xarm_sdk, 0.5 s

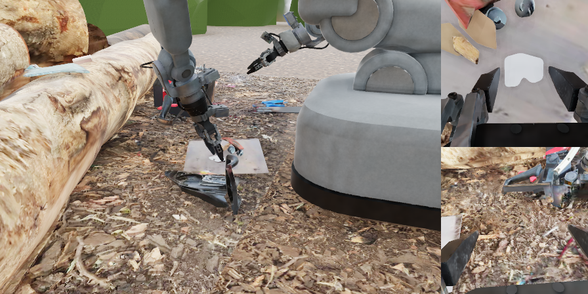R 304 -345 219, 79 19 -58, 25 -97 2, 101. L 282 35 34, -27 -27 -92, -71 71 0, 58. Camera -86 1045 444, 31 -89 -34, -94 -33 0
right.set_servo_cartesian([304.4, -345.4, 218.7, 177.9, -54.6, 16.3])
right.set_gripper_position(850)
left.set_servo_cartesian([281.8, 35.5, 34.5, -179.9, -22.5, -135.1])
left.set_gripper_position(484)

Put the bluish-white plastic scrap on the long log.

left.set_servo_cartesian([282.5, 34.9, 28.4, -179.8, -22.6, -135.2])
left.set_gripper_position(486)
